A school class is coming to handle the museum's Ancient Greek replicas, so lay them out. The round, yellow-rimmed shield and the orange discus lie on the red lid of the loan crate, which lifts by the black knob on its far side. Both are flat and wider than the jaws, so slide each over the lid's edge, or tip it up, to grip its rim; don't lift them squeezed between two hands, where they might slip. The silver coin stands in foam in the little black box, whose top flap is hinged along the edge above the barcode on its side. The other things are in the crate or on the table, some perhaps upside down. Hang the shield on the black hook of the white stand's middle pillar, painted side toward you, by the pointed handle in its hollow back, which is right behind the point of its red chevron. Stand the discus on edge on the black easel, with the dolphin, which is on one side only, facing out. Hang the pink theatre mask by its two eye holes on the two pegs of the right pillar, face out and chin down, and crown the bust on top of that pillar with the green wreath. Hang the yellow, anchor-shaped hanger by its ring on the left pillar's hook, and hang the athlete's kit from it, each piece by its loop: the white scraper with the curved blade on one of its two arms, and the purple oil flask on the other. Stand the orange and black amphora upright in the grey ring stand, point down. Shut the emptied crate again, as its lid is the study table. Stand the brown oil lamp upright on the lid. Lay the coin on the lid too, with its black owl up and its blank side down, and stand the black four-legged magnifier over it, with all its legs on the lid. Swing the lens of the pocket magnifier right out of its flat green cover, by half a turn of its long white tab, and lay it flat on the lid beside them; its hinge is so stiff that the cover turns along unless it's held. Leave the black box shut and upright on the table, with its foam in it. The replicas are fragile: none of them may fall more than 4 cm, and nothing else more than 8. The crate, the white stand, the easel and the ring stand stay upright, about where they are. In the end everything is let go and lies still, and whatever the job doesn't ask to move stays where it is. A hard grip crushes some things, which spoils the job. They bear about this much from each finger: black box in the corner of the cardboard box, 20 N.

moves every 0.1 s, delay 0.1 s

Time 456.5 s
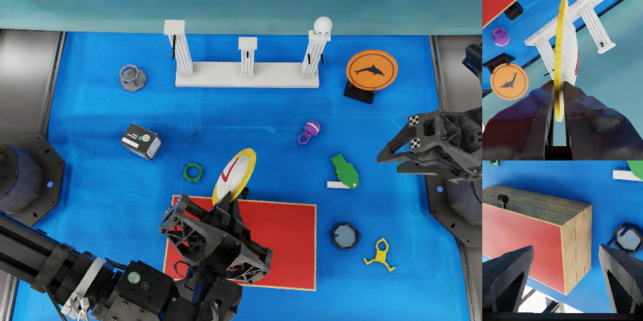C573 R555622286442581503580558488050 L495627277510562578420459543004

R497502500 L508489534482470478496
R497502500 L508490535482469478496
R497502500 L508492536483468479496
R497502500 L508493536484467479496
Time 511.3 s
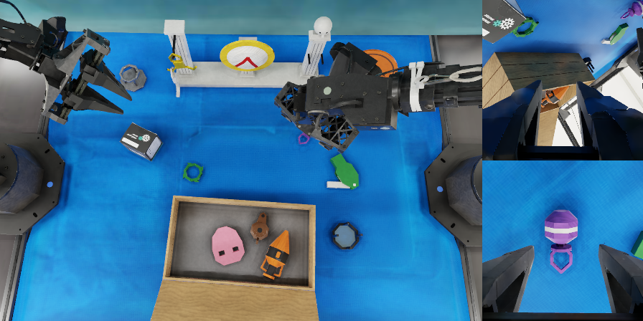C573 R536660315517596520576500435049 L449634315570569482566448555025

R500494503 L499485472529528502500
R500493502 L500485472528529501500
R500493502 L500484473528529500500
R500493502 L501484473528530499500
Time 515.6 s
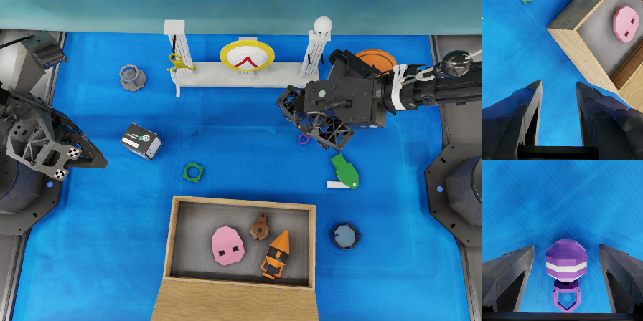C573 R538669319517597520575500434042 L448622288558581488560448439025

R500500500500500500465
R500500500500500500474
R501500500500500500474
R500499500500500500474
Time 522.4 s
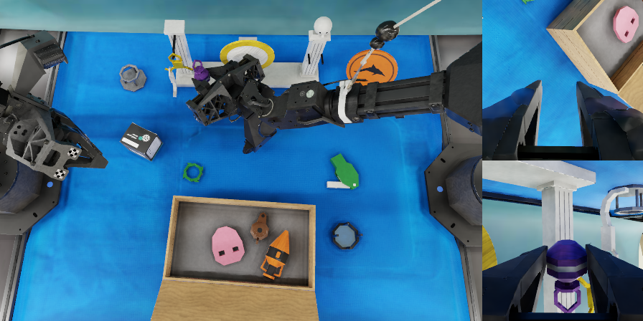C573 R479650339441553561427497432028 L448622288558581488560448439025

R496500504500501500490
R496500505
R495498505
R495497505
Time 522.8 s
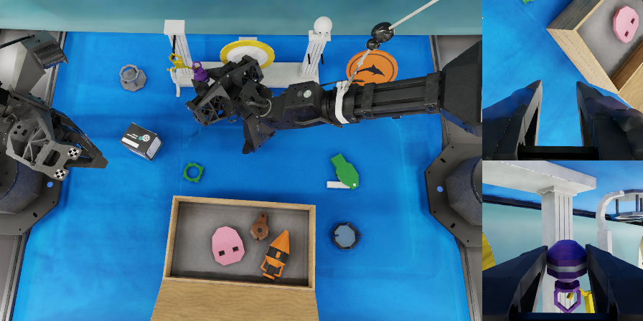C573 R478652340442553561427498432028 L448622288558581488560448439025

R495496505
R495499503
R494499502
R494500499500500502490
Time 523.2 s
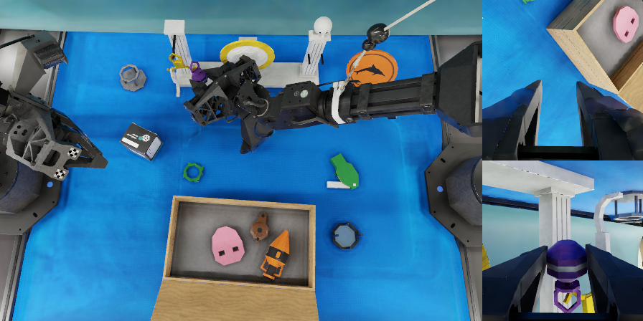C573 R477652340442554561427498432028 L448622288558581488560448439025

R493501497
R496500499
R499498500
R499497500
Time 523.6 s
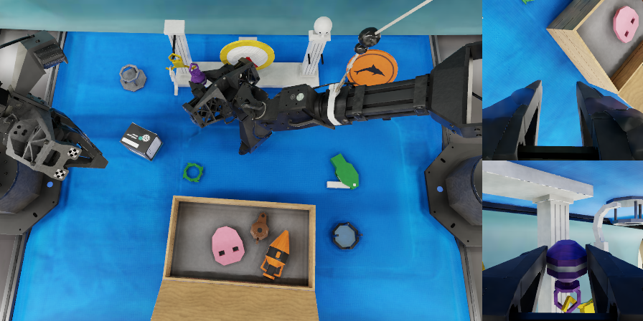C573 R477654340442553561427498432028 L448622288558581488560448439025

R500497500
R500498500
R500497500
R500497500
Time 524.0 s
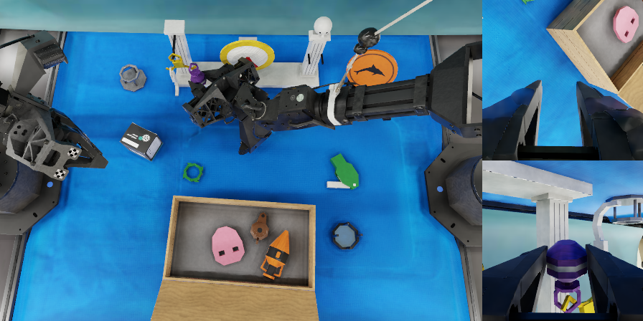C573 R477654340441553561427498432028 L448622288558581488560448439025

R500497500
R500497500
R500497500
R500497500
R500497500
R500498500
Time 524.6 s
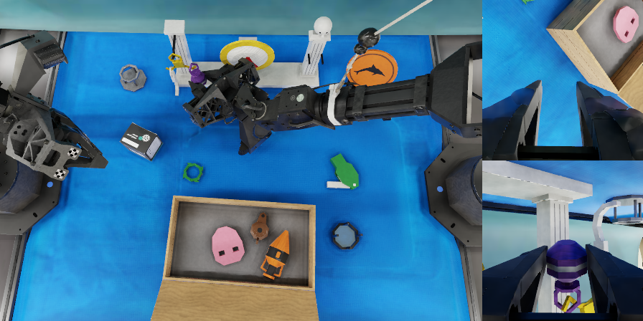C573 R477654340441553561427498432028 L448622288558581488560448439025

R499497501
R499497501
R499497501500500500515
R499497501500500500515
R499497501500500500512
R499496501
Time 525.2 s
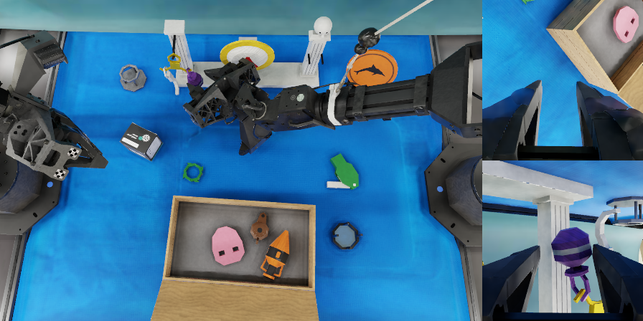C573 R477654340442553561427498432040 L448622288558581488560448439025

R499498500
R498498500
hold
hold
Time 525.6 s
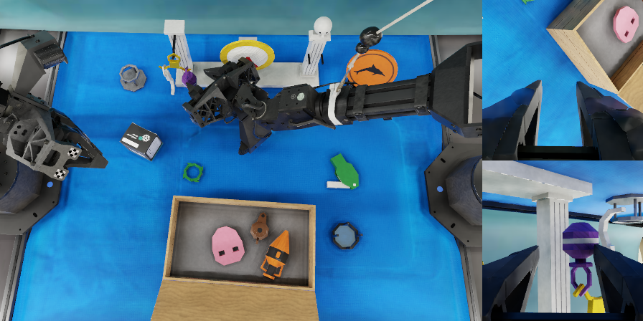C573 R477653340441553561427498432041 L448622288558581488560448439025

hold
hold
hold
hold
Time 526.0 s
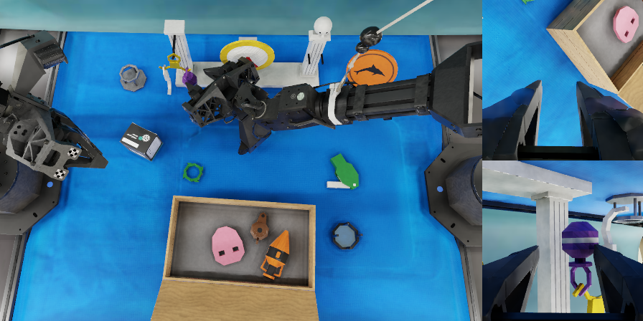C573 R477653340441553561427498432041 L448622288558581488560448439025

hold
hold
hold
hold
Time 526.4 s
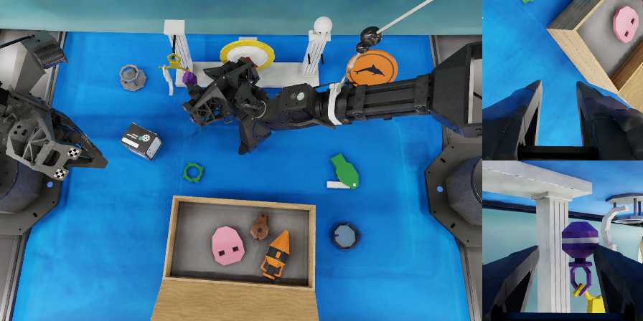C573 R477653340441553561427498432041 L448622288558581488560448439025

hold
R509494491 L510503494500495503540
R517489482 L520505487500490506540
R522486475500498498500 L529508478501488508531
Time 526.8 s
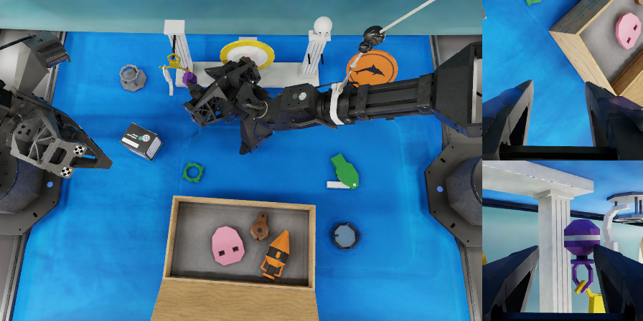C573 R478652339442553562426498432041 L449623288556583491566449444048

R523486473500496498500 L532511476502487509512
R534487474503487494500 L537514474502483511500
R543488475506479490500 L541516472501479513500
R550488470509471488500 L545519468501476515500
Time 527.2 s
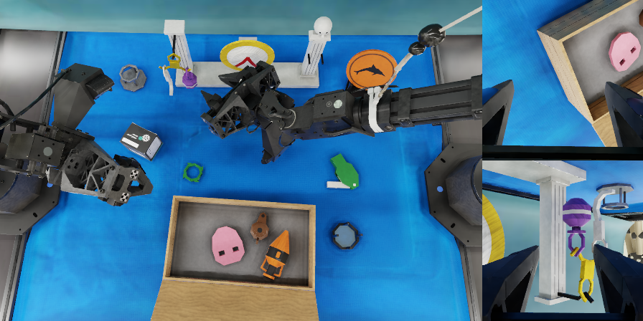C573 R487645330437553557434502425041 L461628279544590501583460462069

R554489468510469487500 L547520466501475516500
R556491468511468487500 L548520465501474516500
R556492466512469488500 L547519465501473517500
R557494466513469489500 L546519465500472517500
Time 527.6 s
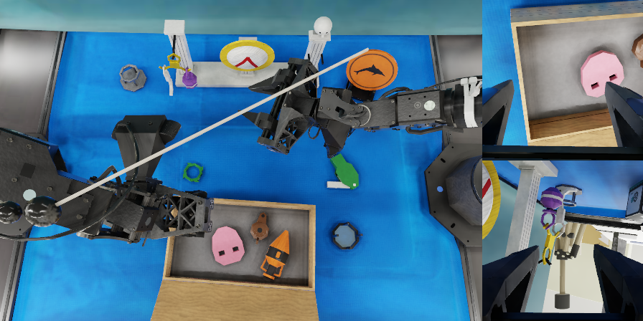C573 R504637318426555538467519407041 L478637268521597512598479494069

R557496465514469489500 L545519464499472517500
R556496466516470490500 L533525476499479512500
R556497466518471491500 L520531488500486507500
R555498465521471492500 L507518496500493503500
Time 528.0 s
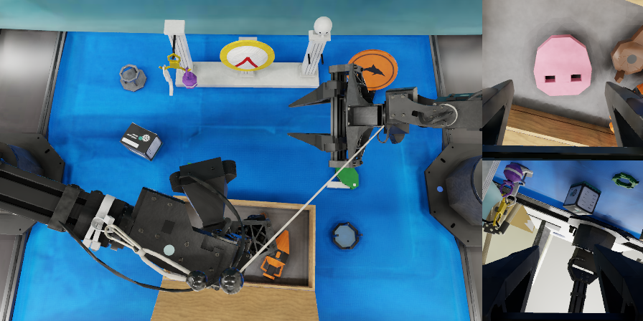C573 R523630305419556519506540408041 L493648259497599515597499524069

R555498464523471493500 L499503497
R553499466526471494500 L499492498
R551500467527472495500 L499490499
R545502470526475497500 L498490499
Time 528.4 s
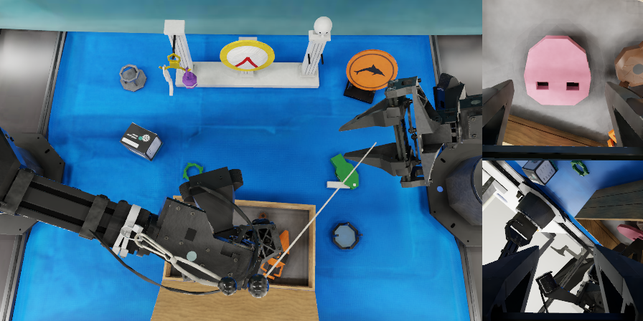C573 R542623293416553508534565432041 L493653258494599515596502528069

R540503473524477498500 L498490499
R523506485515486497500 L498490499
R507508495507494496500 L498490499
R499511500502499495500 L498491500
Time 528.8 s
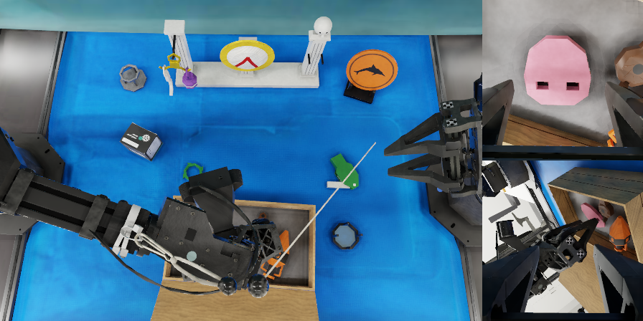C573 R554619286413549502544580459041 L493653258494599515596502528069

R498512500500499495500 L499491500
R498512499500499495500 L499494500
R498512500499500495500 L499498500
R498512500499500495500
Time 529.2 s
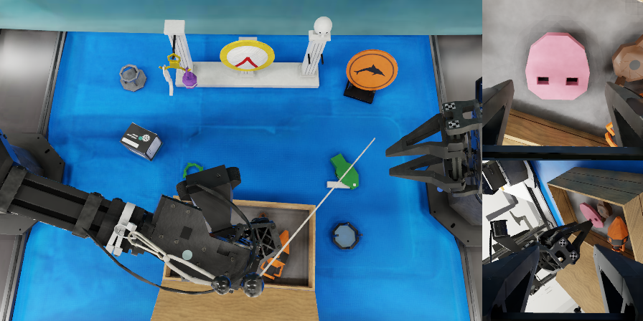C573 R554619285413549502545581461041 L493651258495599514596500529069

R497512500499500495500
R498510500499500496500
R499507500
R499504500
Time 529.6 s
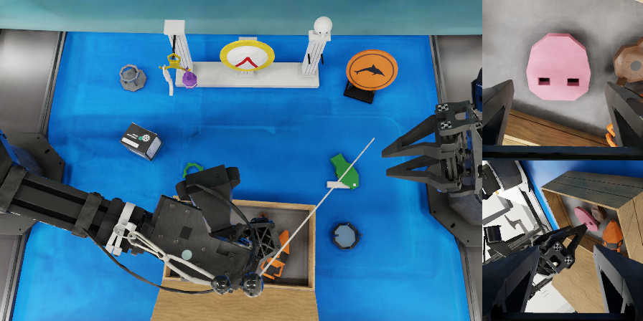C573 R554621286415552502547579460041 L493651258495599514596501529069

R500503500
hold
hold
hold
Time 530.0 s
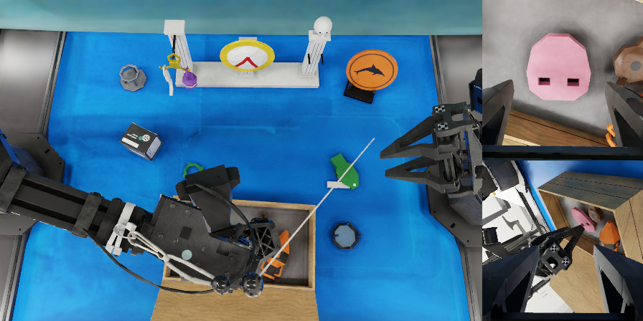C573 R554622285415553502548578460041 L493651258495599514596501529069

hold
L497511502501500501500
L494523505
L496523505
L498517504
L500514504
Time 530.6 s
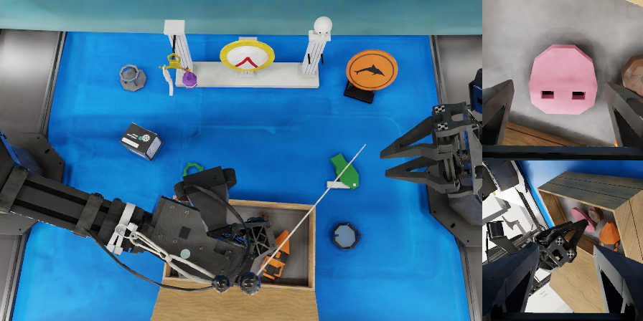C573 R554622285415553502548578460041 L492656259495599515596500529069

L500514503
L502510502
L503505499500500501500
L503504499
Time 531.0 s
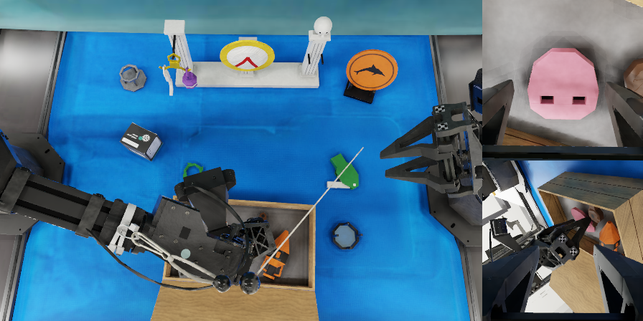C573 R554622285415553502548578460041 L492657259496599515596500528069

L504503499
L504504500
L504504500
L504504500
L504504500
L503503500
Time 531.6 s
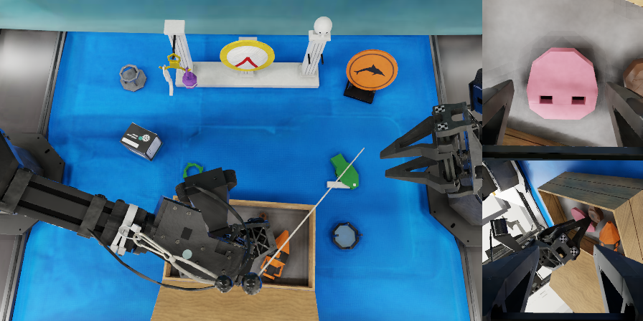C573 R554622285415553502548578460041 L492657259495599515596500528069

L501502500
hold
hold
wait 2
L500500500500500500460
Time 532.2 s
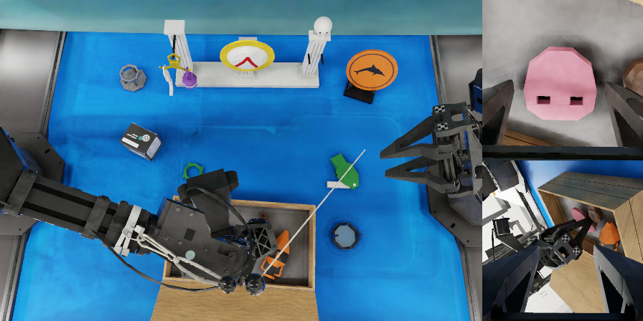C573 R554622285415553502548578460041 L492658258495599515596500529069

L500500500500500500460
L500500500500500500460
L500500500500500500460
L500500500500500500460
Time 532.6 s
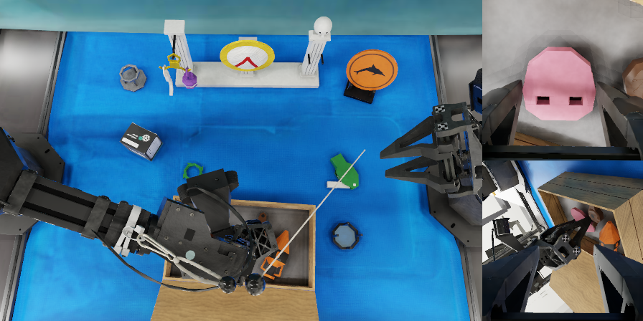C573 R554622285415553502548578460041 L492658258495599515596500529055

L500500500500500500460
hold
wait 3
R495502501511494501529 L502481500500500499490
R491504502522489502529 L504462499499500498490
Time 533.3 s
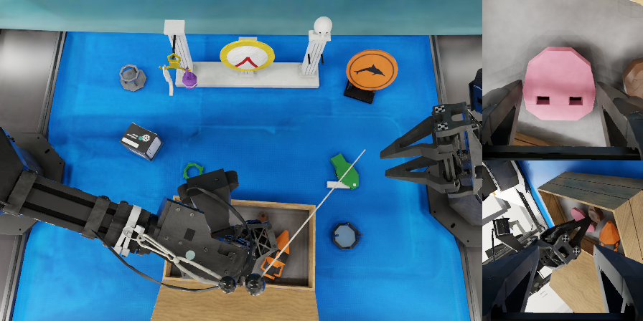C573 R553622286415552502548579462047 L492658258495599515596501529055

R487503502530485503517 L502455505498500494490
R485500502533483504500 L498454511498499491490
R484498504534484505500 L500461522495498480490
R483497505534485505500 L501471529494498471490
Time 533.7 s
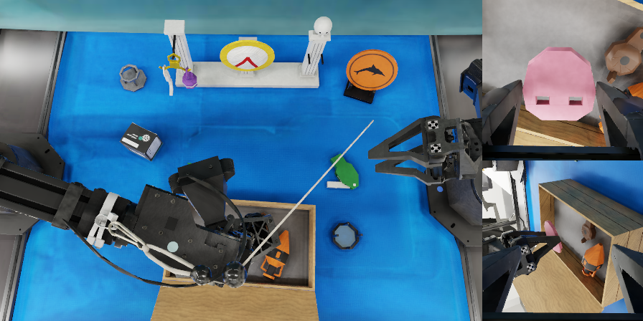C573 R549622287412548505548588503069 L493645260502599513595494529055

R483496504534485505500 L505475533492498464490
R483496503535485505500 L505478534492498463490
R484496504535487505500 L505480534492498463490
R484496505535487505500 L505480534493498463490
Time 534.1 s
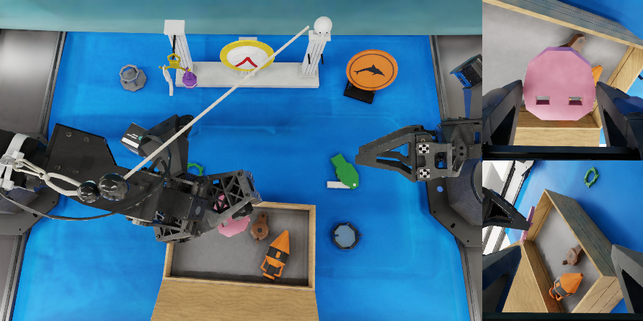C573 R543620289409540509539578549069 L495636271543590504584458534055

R484496505536488504500 L505481535493498463490
R483495505536488504500 L504480534494498463490
R482493506536489505500 L504480535494498463490
R481489507536490506500 L504480533495499464490
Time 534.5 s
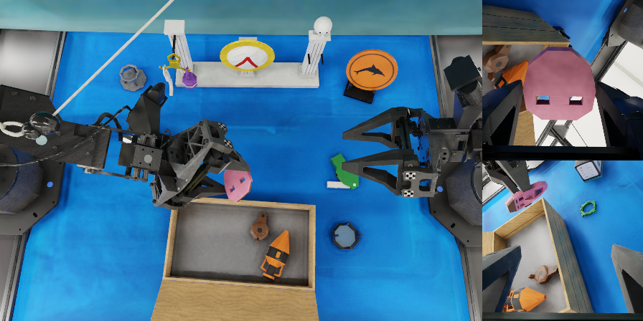C573 R537619291406531510525548584069 L498627284579561500556429542055

R480485508536491506500 L504483534495499466490
R479482508536491507500 L504485534494499468490
R479483507535491507500 L503487532494500470490
R480486507535492507500 L502487530495501471490
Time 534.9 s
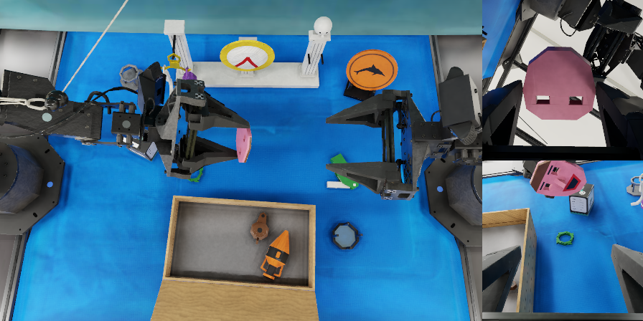C573 R531616293403522510511504599069 L501619297597523500520415549055

R481488507535492507500 L501490517497501481490
R481487507535492507500 L501493505499501491490
R482487508535493508500 L500499497
R482488507535493508500 L499502496
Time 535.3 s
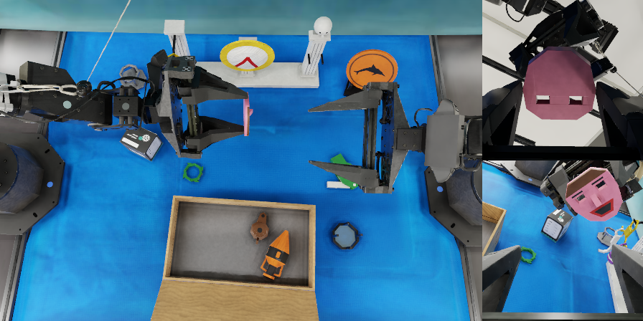C573 R524615294401513507500457590069 L502614303600501500501414551055

R480488507535493509500 L499502496
R478487508535494510500 L500503497
R469488504527495509500 L500503497
R460489501519496508500 L500502497
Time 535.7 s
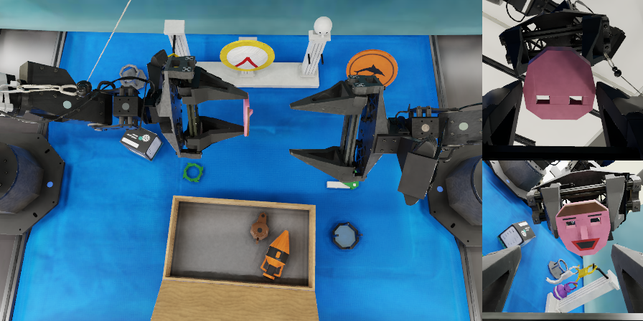C573 R517613296400504501498421561069 L502614303600501500501414551055

R473491500509497505500 L500503497
R490493500502499503500 L499503497
R499493500 L500502498
R500492500 L499502499
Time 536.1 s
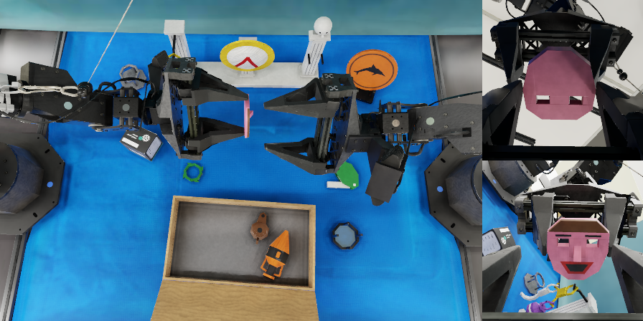C573 R509613297400501499498413550069 L502614303600500499501414551055

R500492500498500502500 L499502500
R500492500498500502500 L499502500
R500492500498501502500 L499502500
R500492501497501502500
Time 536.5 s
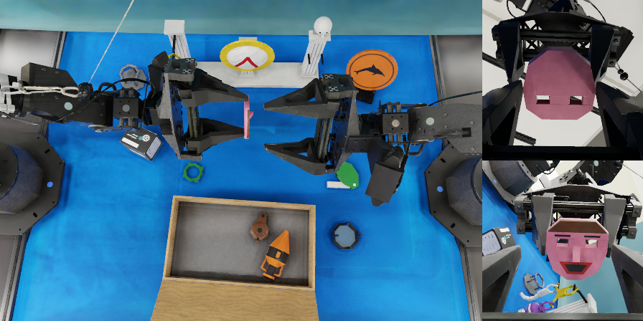C573 R509613297400501498498413549069 L502614303600501499501414551055

R500492500498500502500
R501493499
R501495499
R500497500
